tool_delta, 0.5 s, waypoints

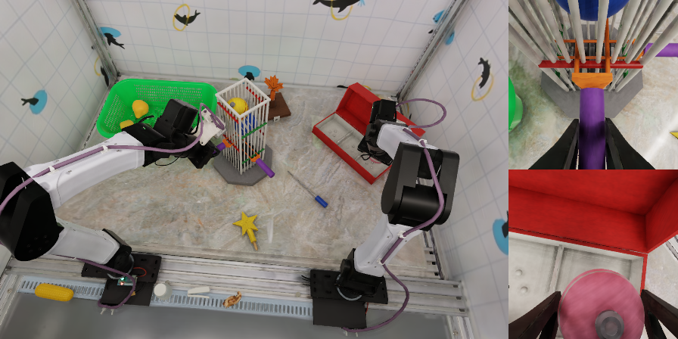R 418 753 528, 43 84 33, 75 -13 -65, 59. L -97 671 471, 50 76 42, 64 0 -77, 18. Camera 829, 2 85 52, 100 -2 0

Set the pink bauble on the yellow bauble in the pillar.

R505497484503502499498 L500500500500500500483
